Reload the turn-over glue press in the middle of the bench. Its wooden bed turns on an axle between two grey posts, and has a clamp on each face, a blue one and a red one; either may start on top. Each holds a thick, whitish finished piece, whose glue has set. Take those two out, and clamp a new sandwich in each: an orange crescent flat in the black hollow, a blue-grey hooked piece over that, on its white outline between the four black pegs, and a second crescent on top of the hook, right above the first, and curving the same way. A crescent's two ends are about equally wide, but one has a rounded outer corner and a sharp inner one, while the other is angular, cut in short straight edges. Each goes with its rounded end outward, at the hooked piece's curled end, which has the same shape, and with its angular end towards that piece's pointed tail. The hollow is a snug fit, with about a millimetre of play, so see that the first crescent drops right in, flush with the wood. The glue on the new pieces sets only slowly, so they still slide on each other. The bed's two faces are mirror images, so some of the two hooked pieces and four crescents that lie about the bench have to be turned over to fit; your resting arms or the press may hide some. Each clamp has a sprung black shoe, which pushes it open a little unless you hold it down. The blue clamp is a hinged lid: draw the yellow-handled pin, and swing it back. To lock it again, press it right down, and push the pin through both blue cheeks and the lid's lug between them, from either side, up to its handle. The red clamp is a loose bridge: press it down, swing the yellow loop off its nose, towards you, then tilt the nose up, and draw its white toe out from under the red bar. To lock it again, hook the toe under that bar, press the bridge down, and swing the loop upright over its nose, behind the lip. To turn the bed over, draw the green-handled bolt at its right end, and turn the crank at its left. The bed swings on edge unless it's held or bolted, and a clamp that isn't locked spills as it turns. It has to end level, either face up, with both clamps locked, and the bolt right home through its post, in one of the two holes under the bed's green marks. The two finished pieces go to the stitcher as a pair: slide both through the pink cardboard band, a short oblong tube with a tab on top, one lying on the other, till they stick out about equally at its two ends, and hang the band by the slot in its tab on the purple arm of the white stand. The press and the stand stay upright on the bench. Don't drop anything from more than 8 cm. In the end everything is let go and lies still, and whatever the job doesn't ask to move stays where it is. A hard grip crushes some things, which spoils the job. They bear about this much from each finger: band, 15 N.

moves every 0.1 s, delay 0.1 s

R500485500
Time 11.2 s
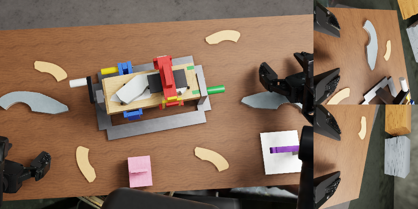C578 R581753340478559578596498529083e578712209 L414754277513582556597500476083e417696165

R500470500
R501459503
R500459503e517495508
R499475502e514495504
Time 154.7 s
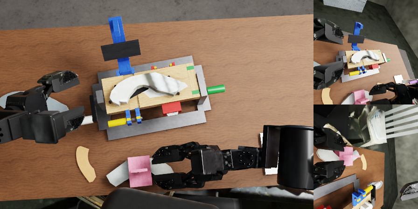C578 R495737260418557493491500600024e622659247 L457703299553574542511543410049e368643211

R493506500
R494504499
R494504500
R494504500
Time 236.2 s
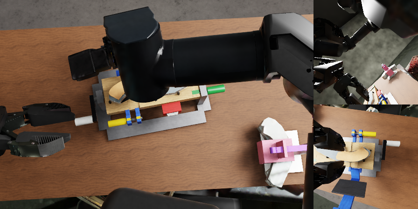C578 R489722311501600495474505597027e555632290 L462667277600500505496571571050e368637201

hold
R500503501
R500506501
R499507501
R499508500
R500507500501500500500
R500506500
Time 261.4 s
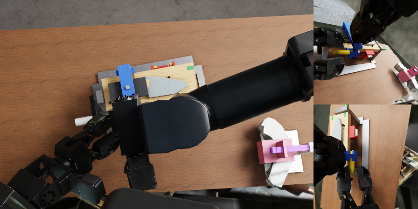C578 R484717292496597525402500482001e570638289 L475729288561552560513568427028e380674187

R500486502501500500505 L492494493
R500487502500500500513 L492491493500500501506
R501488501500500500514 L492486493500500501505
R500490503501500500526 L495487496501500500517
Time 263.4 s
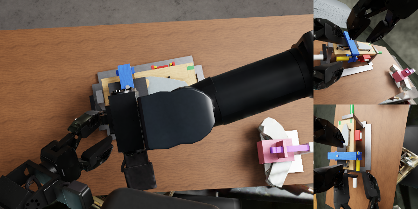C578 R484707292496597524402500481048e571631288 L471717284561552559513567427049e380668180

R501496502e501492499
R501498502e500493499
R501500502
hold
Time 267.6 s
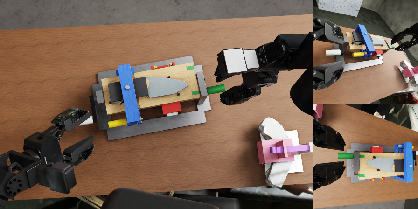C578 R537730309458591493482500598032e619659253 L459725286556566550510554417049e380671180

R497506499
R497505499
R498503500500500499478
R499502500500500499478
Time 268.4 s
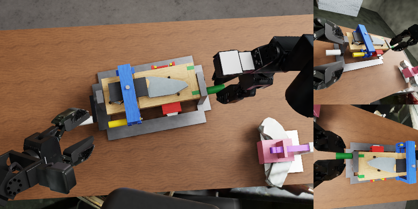C578 R536732309459591493483500598018e618660253 L459725286556566550510554417049e380671180

hold
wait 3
R498500499
R496499499
R496499499
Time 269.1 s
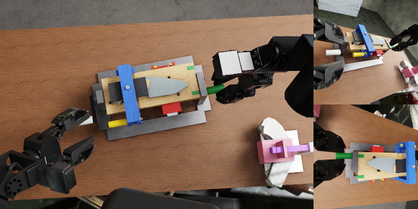C578 R536732309459591493482500598018e618660254 L459725286556566550510554417049e380671180

R497499499
R497499499
R497499499
R497499499
R497499499
R497499499
R497499499
R497499499500499501517
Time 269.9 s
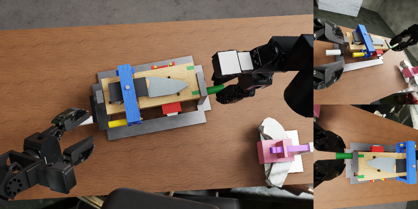C578 R536732309459591493483500598018e618660254 L459725286556566550510554417049e380671180

R497499499500499501517
R498500500500500501513
R501501501500500500506
hold
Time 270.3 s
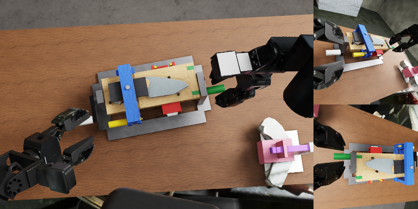C578 R534732309459591492481500598033e618660254 L459725286556566550510554417049e380671180

hold
hold
hold
R504491501
R507482502
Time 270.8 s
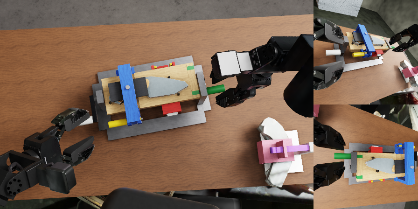C578 R535732309459591492481500598034e618660254 L459725286556566550510554417049e380671180

R506467503501501500515
R504457502501501500515
R501471503501500501512
R500490503501500500505
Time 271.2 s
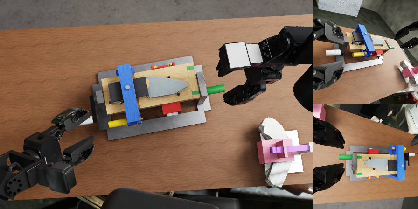C578 R537720309459591492482500598045e619656253 L459725286556566550510554417049e380671180

hold
hold
hold
hold
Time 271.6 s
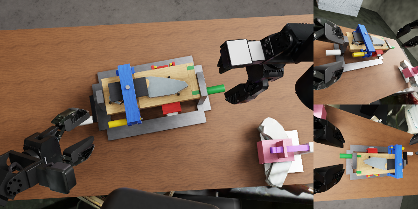C578 R537718309459591492482500598048e619655254 L459725286556566550510554417049e380671180

hold
hold
hold
hold
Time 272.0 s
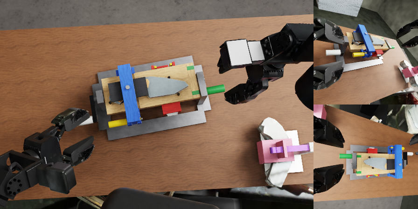C578 R537718309459591492482500598048e619655254 L459725286556566550510554417049e380671180

hold
hold
hold
hold
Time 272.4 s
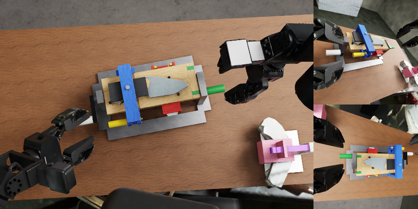C578 R537718309459591492482500598048e619655254 L459725286556566550510554417049e380671180

hold
hold
hold
hold
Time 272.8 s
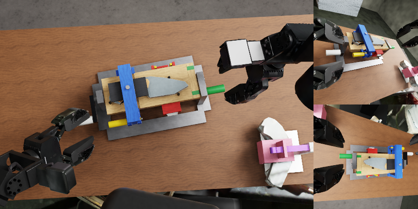C578 R537718309459591492482500598048e619655254 L459725286556566550510554417049e380671180

done
